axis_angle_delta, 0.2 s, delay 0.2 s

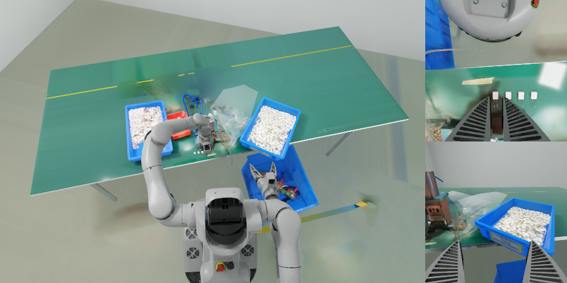R 332 -256 172, 92 1 -38, 2 -100 2, 119. L 524 65 33, 7 1 -100, -11 99 0, 20. Camera -187 48 1417, 48 -2 -87, -5 -100 -1

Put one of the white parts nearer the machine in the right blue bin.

left position: -0.2 -0.4 -0.4; rotation: -0.60 0.57 -0.57 0.6; gripper: 2.1
